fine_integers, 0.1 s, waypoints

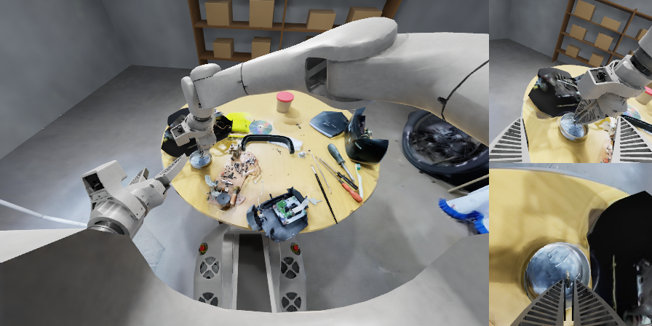R 396 197 29, 24 19 -95, 80 52 31, 10. L 213 252 175, 93 -1 -38, 12 -94 33, 119. Base. Head 0 50. Camera -115 23 572, 65 0 -76, 0 -100 0
39636,19725,2923,14217,26306,4340,959,21332,25217,17512,24104,4219,16184,11920,0,0,0,0,8710

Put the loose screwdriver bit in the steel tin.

39636,19725,2923,14307,26242,4247,1396,21397,25215,17475,24112,4222,16171,11919,-6,-5,10,0,8679
